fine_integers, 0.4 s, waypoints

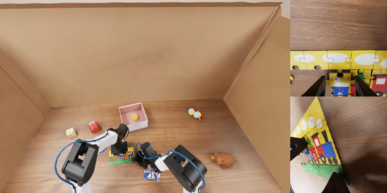R 259 32 14, 26 68 -68, -27 -63 -73, 2. L 305 117 18, -2 0 -100, 10 -99 0, 33. Camera -47 -32 909, 70 -3 -72, -6 -100 -1
25857,3219,1380,-22825,4574,-1724,157,30484,11695,1839,-31365,-1624,277,3318

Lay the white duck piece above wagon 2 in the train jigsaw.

25752,3015,994,-22989,4680,-1728,294,30532,11664,1943,-31301,-1618,212,4026
